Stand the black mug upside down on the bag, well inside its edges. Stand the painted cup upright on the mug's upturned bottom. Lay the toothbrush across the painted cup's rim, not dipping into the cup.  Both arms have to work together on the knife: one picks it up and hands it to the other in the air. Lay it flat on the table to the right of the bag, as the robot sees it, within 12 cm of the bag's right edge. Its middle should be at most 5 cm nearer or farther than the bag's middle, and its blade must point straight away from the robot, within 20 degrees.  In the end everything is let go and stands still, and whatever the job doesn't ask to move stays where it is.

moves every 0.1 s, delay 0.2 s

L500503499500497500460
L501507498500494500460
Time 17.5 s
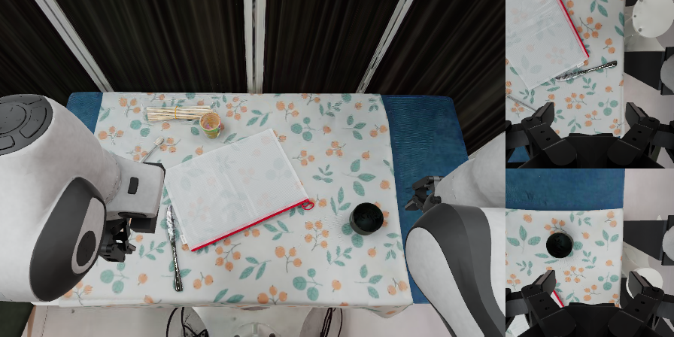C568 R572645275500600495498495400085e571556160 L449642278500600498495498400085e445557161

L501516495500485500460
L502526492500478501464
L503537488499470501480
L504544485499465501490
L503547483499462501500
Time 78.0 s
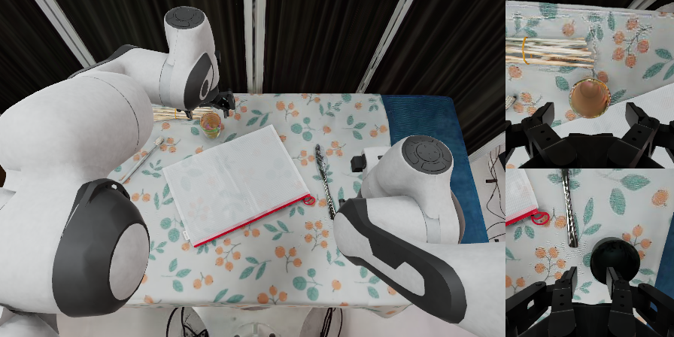C568 R563689295501600499600499505035e570550208 L471693362500600499600500505085e448577258

L500498499
L499498498
L499499498
L499499498
L500499498
L500499498
R500502500 L500499498
R500504500 L499499498
R500509500 L499499498
R500515501 L499499498
R500520502 L499499498
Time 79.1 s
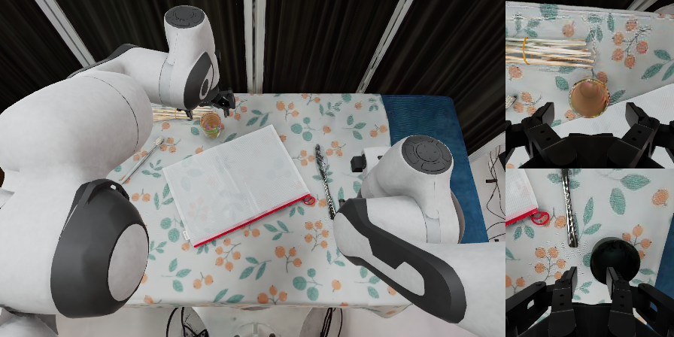C568 R563690295501600499600499505035e570550209 L471693362500600500600500506085e448577258

R500523503 L500499498
R500521503
R500519503
R500515503
R500512503
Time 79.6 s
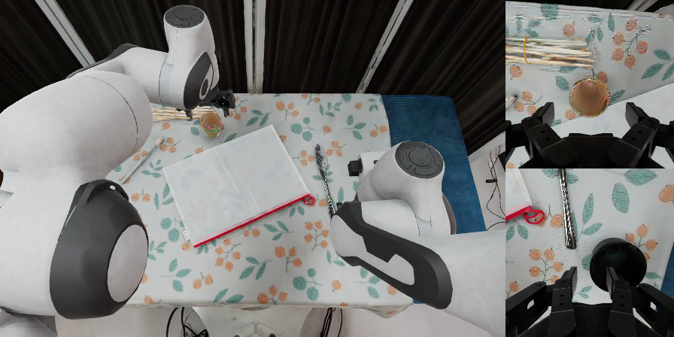C568 R563696295501600498600499505035e569551214 L471692362500600500600500506085e448577257

R500510503
R500509503
R500510503
R500508503
R500506503
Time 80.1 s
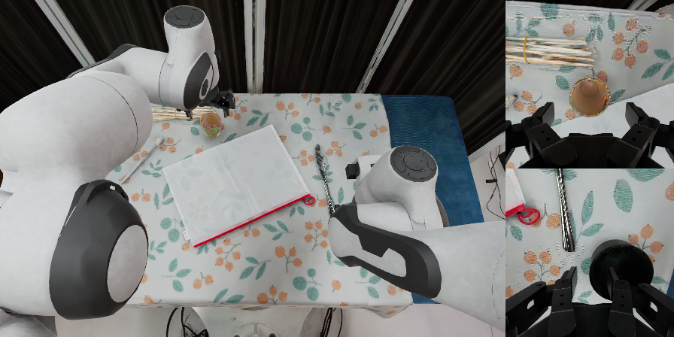C568 R563701295501600498600499505035e569553219 L471692362500600499600500506085e448577257

R500505503
R500503503
R500502502
hold
hold
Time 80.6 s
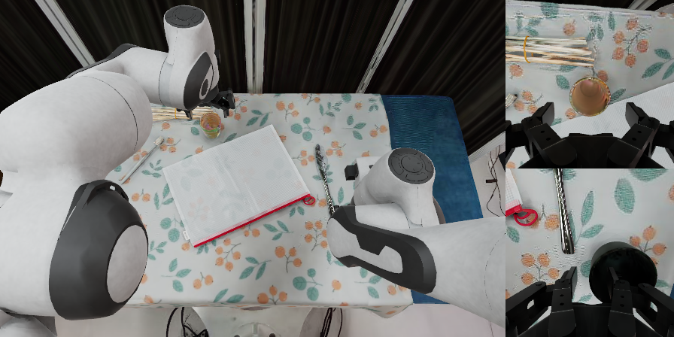C568 R563702295501600499600499505035e569553220 L471692361500600499600500506085e448577257

hold
hold
hold
hold
hold
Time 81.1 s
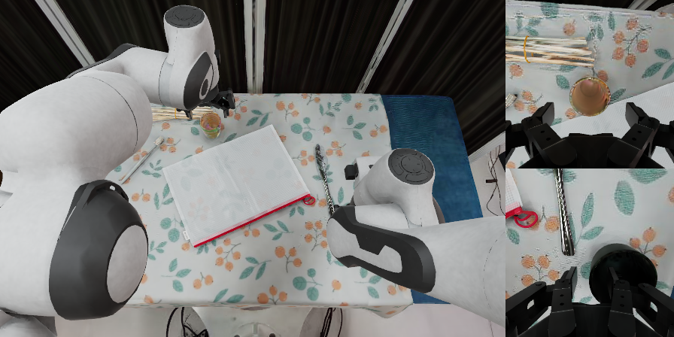C568 R563702295501600499600499505035e568553221 L471692361500600499600500506085e448577257

R500500499500500500464
R500500499500500500464
R500500499500500500466
R500500499500500500482
R500500499500500500495
R500500499500500500494
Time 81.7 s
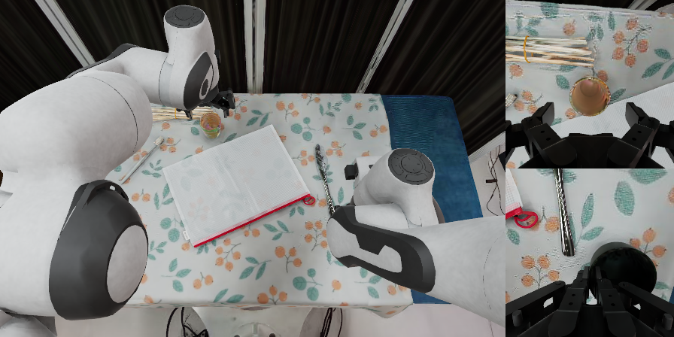C568 R563702296501600499600499505006e568553221 L471692361500600499600500506085e448576257

R500500499500500500494
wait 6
L500500499502501500500
L500500498502502499500
R500495499 L502498491507507494500
R500491499 L504495485512511490500
R499480499500500502494 L505492474517517484500
R498469499500500504494 L505488463520521479500
R494456500500500511494 L502486456523523477500
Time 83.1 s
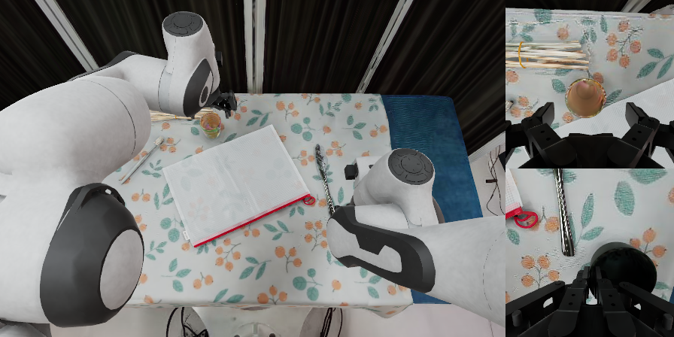C568 R563702296501600499600499505006e569553218 L474692360510599510599490494085e443572252

R489445502500500517494 L499485453525523477500
R480441505500499525494 L497487455524521480500
R483452505501499520494 L494490466519516486500
R476456506501498524494 L496489470520516486500
R466462508500499528494 L500488473522517482500
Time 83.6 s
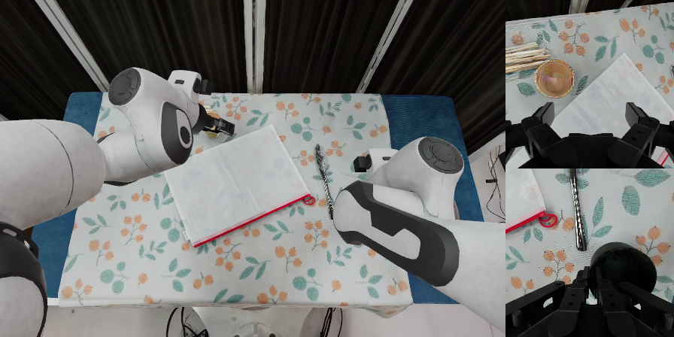C568 R560691296483599498598517504006e570551212 L477688346540588527589471464085e428566242

R455464510500498534494 L506487473525520477500
R449465515500498537494 L507485474527521472500e370573477
R447466518501498538494 L508482478529521468500
R446471521501498538494 L510478481530520466500
R446476523501499538494 L512474481531520465500
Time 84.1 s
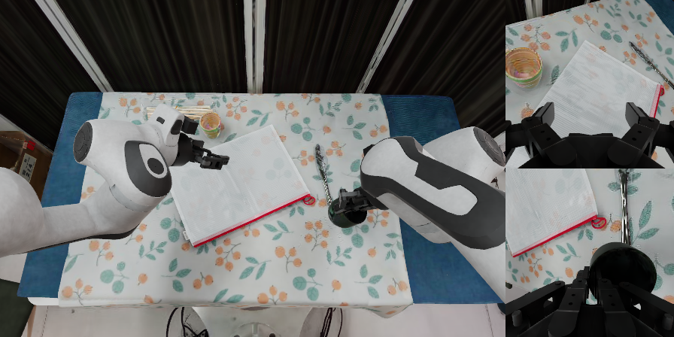C568 R545679297444583496583556502006e571551212 L478686329566569530565468431085e398578231

R446480524501499538494 L514471479530521465500
R446482525501499538494 L512468477530521465500
R448481526501499539494 L509469477530520467500
R449479527502499539494 L506472477530519468500
R452477528502499539494 L504475481527516470500
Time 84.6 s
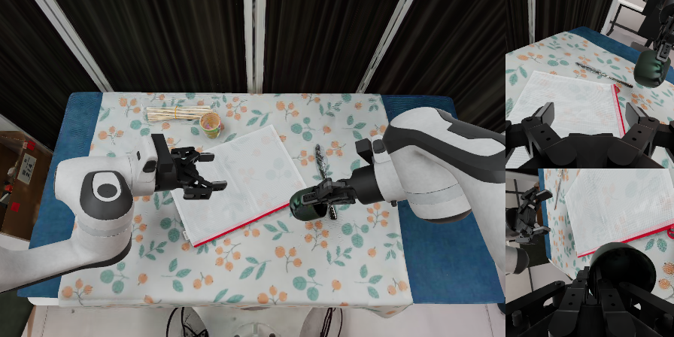C568 R525674301414550494550586499006e570555224 L484681315593533518527477407085e372605219

R455475529503500538494 L502477487525514472500
R460475527503501535494 L499481497520509478500
R465475525504501531494 L497484504515505483500e495538496
R475477522504501524494 L495488511510501488500e498522500
R483477520505501519494 L493491513507498492500
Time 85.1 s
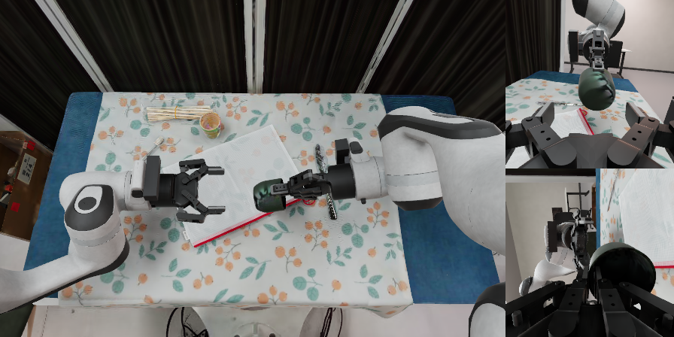C568 R510671304402517493517598496006e569562238 L487676305600507503504494400085e366622212

R491477518505502514494 L493493515505497494500
R496477516505502510494 L493494516504496495500
R499477514505502508494 L493494516503496495500
R500478513505502508494 L493494517503496495500
R499478512505502508494 L493494516503496495500
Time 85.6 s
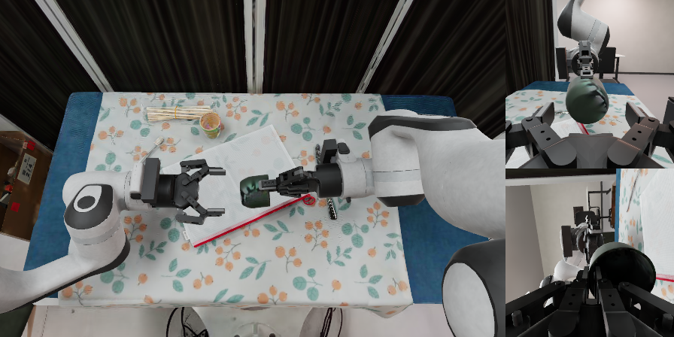C568 R506671306400507493507600495006e568567245 L487675304600505501501497400085e366624212

R499479512505502508494 L493494516503496495500
R499479512505502507494 L493494516503496495500
R499480512505502507494 L493494516502496495500
R499480512505502507494 L493494516502496495500
R499480511505502507494 L494495515502496495500
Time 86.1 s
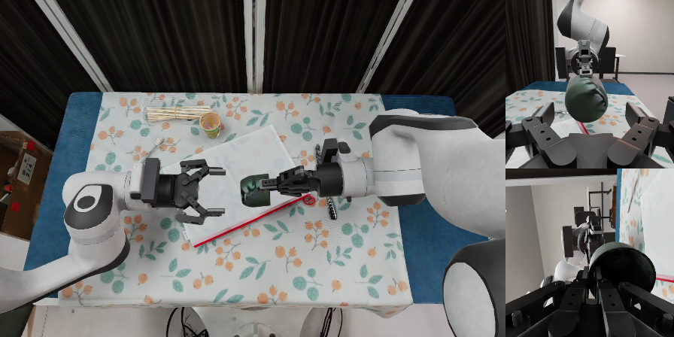C568 R506671306400506493507600495006e569567245 L486675305600504502502498400085e366624212

R499480511505502507494 L496495513502497496500
R499480511505502507494 L497495512502497496500
R499480511505502507494 L497495511502497496500
R499480511505502507494 L497495511502497496500
R499482510504502506494 L497495511502497496500
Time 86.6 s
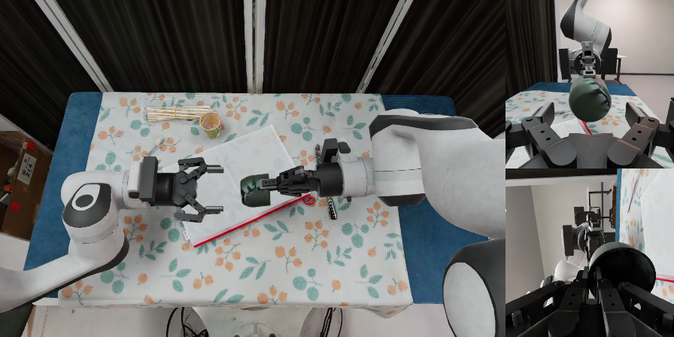C568 R506670307400505493506600496006e569567245 L486675305600504503503498400085e366625212

R500488507503501504494 L497495511502497496500
R500493504 L497495511502497496500
R499497501 L498496510501498496500
R498498500 L499496508501498497500
R498498500 L500497505
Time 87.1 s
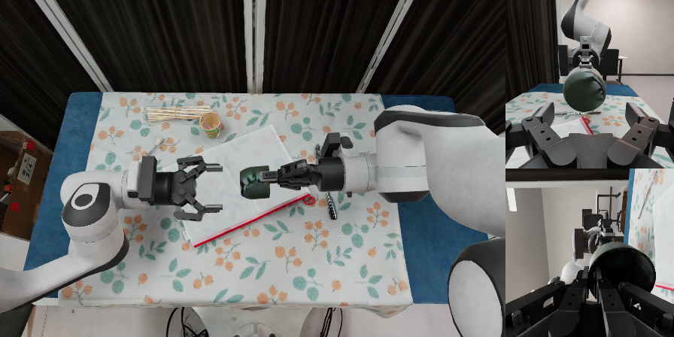C568 R506666309400501495501600499006e570567245 L485675307600502504504499400085e366625212

R499498500 L501498503
L501499502
hold
hold
hold
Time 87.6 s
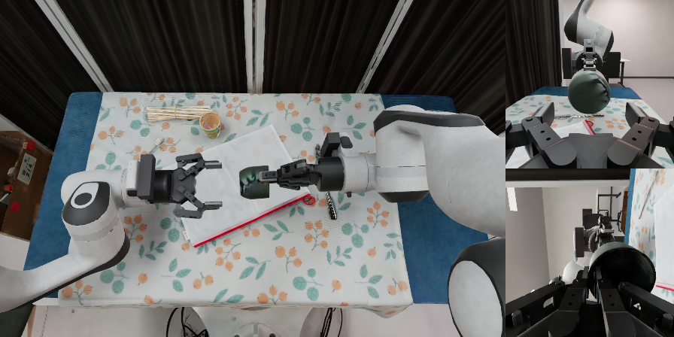C568 R506666309400500495500600500006e570567245 L485674308600500505505500400085e366627212

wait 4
L503501500
L506501501
L513501501
L520501501
L527500501e505497520
L531499500e506497523
L531499499
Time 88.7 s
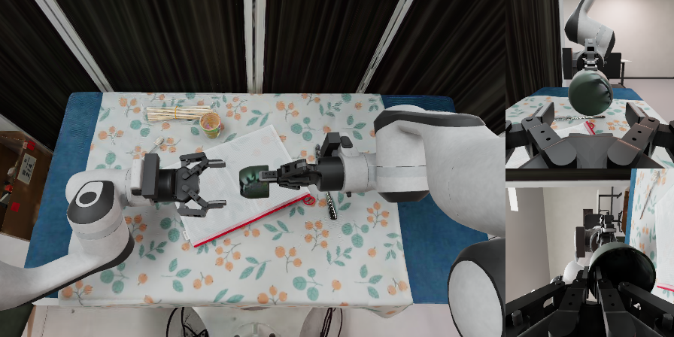C568 R506666309400500495500600500006e570567245 L489674309600499505505500400085e366628215

L528500498
L520499497
L515498497
L512498497e503494507
L511498497e503492507
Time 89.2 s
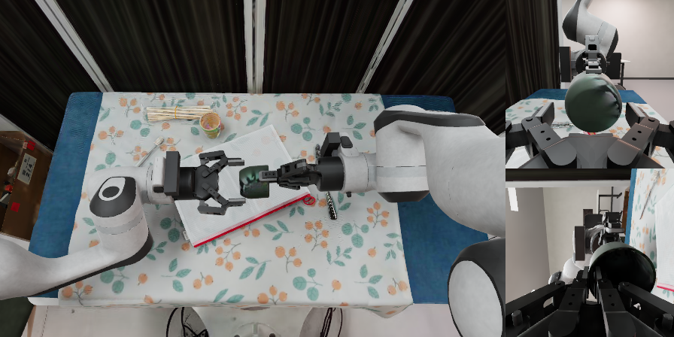C568 R506666309400500495500600500006e570567245 L499675310600500504504499400085e368628223

L510498496
L510500495
L509500495
L508500495
L507500495
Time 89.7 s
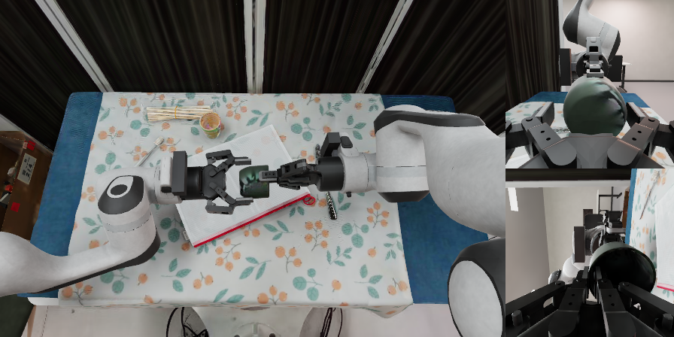C568 R506666309400500495500600500006e570567245 L502674310600498505505499400085e370628226

L506499495e503488504
L504499495e502488503
L502500495
L500501495500500503500
L499502495500501503500
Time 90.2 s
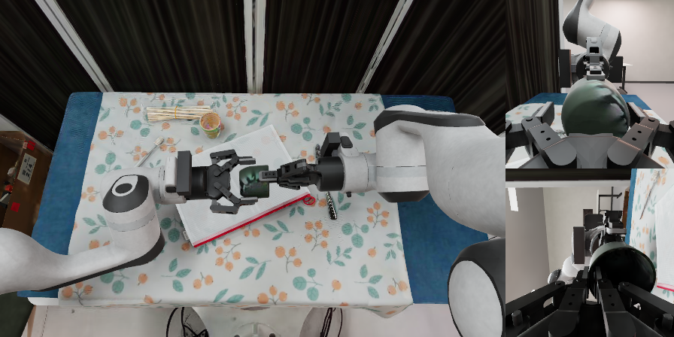C568 R506666309400500495500600500006e570567245 L505674310600497506506499400085e370628227

L499502495500501504500
L499502495500501504500
L499502495500501504500
L499502495500501504500
L499502495500501504500
L499502495500501504500
L499503495500501504500
L499503494500501503500
L499503495
L499502496
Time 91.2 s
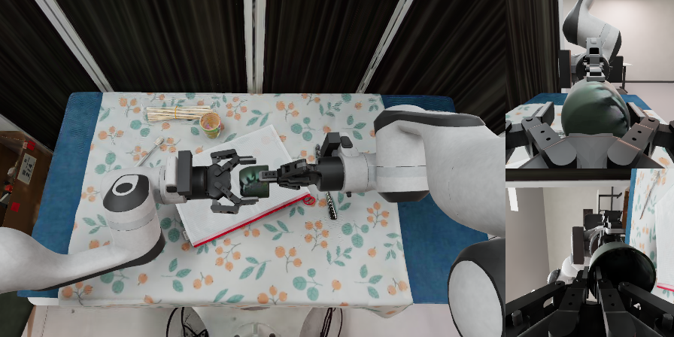C568 R506666309400500495500600500006e570567245 L505674310600498505505499400085e370627228

L499502497
L500501497
L500501497
L500501497
L499501497
L499501497
L499501497
L499501497
L499501498
L499501498
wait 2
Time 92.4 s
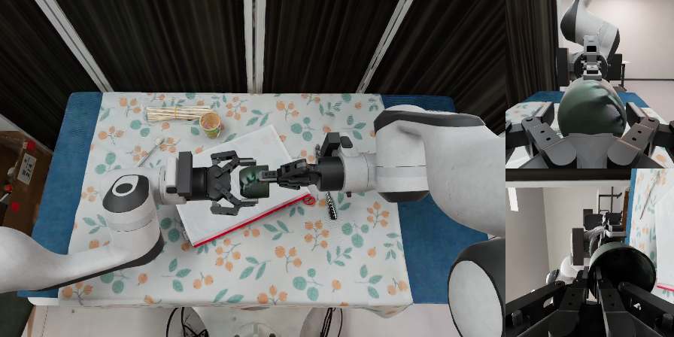C568 R506666309400500495500600500006e570567245 L505674309600499505505499400085e370626228

hold
L500500499500500500460
L500500500500500500460
L500500500500500500460
L499500500500500500460
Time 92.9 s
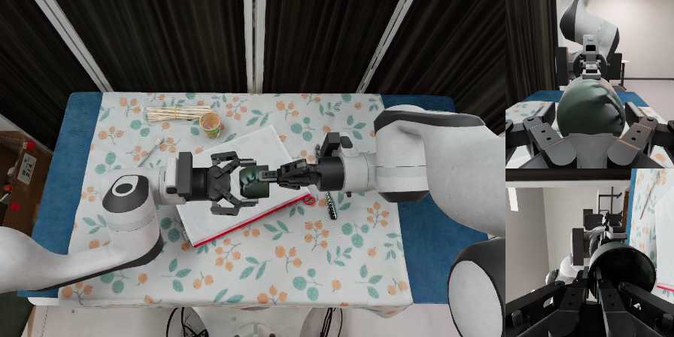C568 R506666309400500495500600500006e570567245 L505674309600500505505499400068e370625228

L499500500500500500460
L499500500500500500460
hold
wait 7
R499500499500500500524
R499500499500500500524
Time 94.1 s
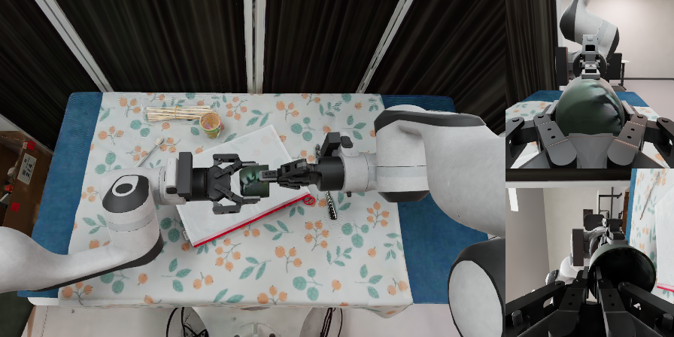C568 R506666309400500495500600500006e570567245 L505674309600500505505499400068e370625228

R499500499500500500524
R500501500500500500512
R501502500
R501502500
R501502500
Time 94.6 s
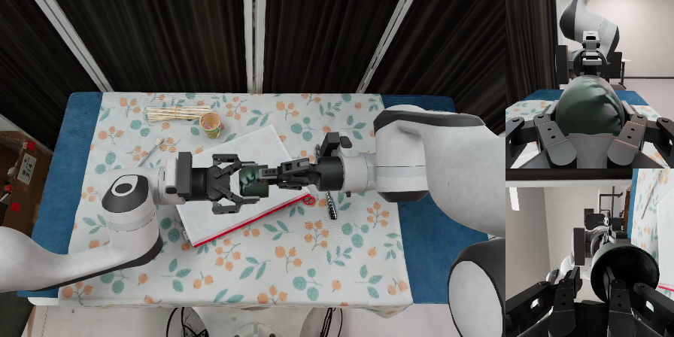C568 R506665309400500494500600500029e570567245 L504674309600501505505500400068e370624228

R501502500
R501502501
R501502501
R501502500
R502502501
R503502501
R510502501
R517502501
R529503501499501497500 L497499500500499500490
R539503501499501496500 L494499500500499502490
R543504499497502488500 L487500501500499507490e502472496
R543503499495503482500 L482502502500500513490e505456495
R537504499493505472500 L478505505499500523490
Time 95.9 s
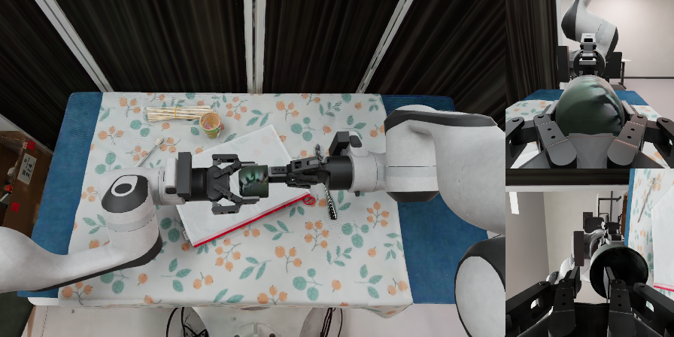C568 R516666311400504498504600499029e572564242 L503674310600501506506500400068e371620227

R531503498492506465500 L477508506499501531490
R527503497491508461500 L479513507498501539490
R524503496491508460500 L481518507498502543490
R523505496491509460500 L485523509498502546490
R524508497491509460500 L487526512499503547490
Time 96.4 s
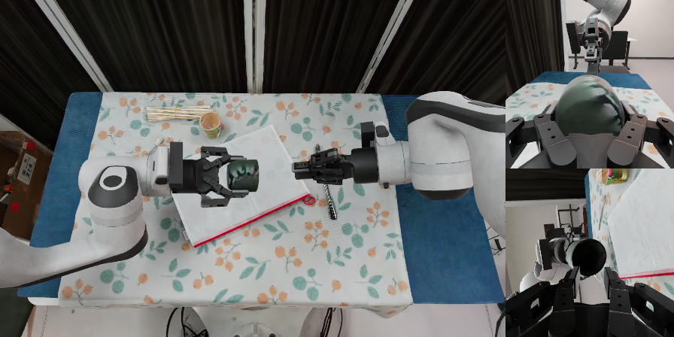C568 R527668314411544505543589487029e572557229 L496675313595529507508498400068e379601228

R525511499491509460500 L489527515500503547490
R525512501491510461500 L489525518500502547490
R525512504492510461500 L489523522501502546490
R525512505492510461500 L487520526502501545490
R525511506493510461500 L487518527503501544490
